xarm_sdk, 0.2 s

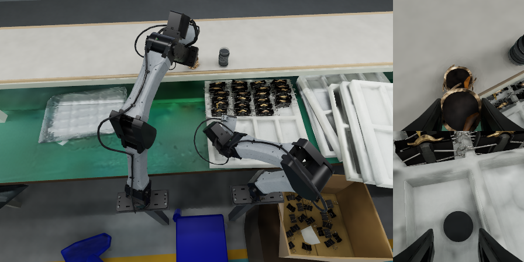R 252 -128 70, 67 -16 -72, -23 -97 1, 46. L 453 14 334, 62 -30 -73, -43 -90 0, 41. Camera -190 24 918, 48 -3 -88, -6 -100 0
right.set_servo_cartesian([252.1, -127.7, 70.4, 179.3, -43.9, -12.6])
right.set_gripper_position(396)
left.set_servo_cartesian([452.8, 14.1, 333.9, 179.7, -43.1, -25.4])
left.set_gripper_position(354)

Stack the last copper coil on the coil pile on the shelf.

right.set_servo_cartesian([260.4, -132.2, 65.2, 178.8, -43.5, -12.2])
right.set_gripper_position(401)
left.set_servo_cartesian([464.7, 9.5, 322.4, 179.8, -42.9, -25.5])
left.set_gripper_position(309)
